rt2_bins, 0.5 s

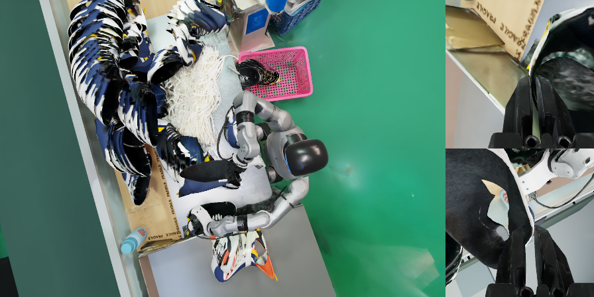R 268 16 336, 55 48 -68, -12 86 50, 8. L 476 203 106, 68 -1 -74, -69 -37 -63, 5. Camera 263 -59 1322, -1 -4 -100, -96 28 0

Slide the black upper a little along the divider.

0 128 128 128 128 128 128 255 118 128 128 128 128 128 255
